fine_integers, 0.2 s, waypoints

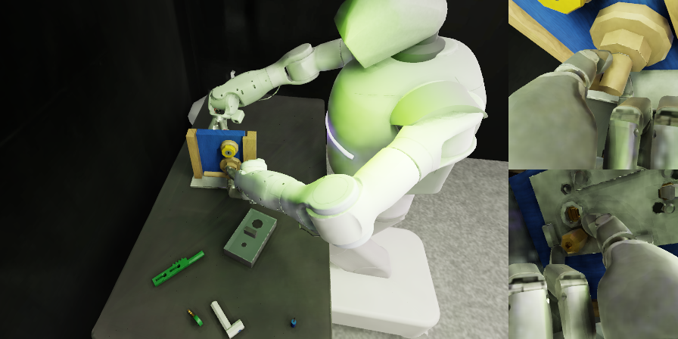R 508 -70 78, -54 77 -33, -47 5 88, 35, tips -53 -68 200, -49 -110 198, -29 -73 101, -9 -76 96, 11 -84 87. L 491 19 82, 37 -92 -11, -15 6 -99, 16, tips -41 85 192, -44 113 194, -23 80 98, -2 81 92, 15 86 84. Camera 364 727 826, 4 -70 -72, -100 -5 0
50756,-7019,7801,11595,-21648,-17254,3469,-5272,-6799,19979,-4899,-11009,19823,-2907,-7336,10076,-887,-7647,9593,1056,-8448,8702,49060,1935,8200,-5509,21543,-19645,1584,-4146,8473,19219,-4418,11292,19425,-2308,7987,9812,-226,8108,9239,1494,8578,8400

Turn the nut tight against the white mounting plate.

50842,-7320,7788,12498,-22121,-17049,3666,-5261,-6827,19972,-4890,-10985,19815,-2908,-7337,10075,-889,-7650,9589,1055,-8450,8701,49060,1936,8200,-5511,21538,-19637,0,-4172,8422,19246,-4412,11274,19419,-2315,7998,9799,-226,8107,9240,1494,8578,8400
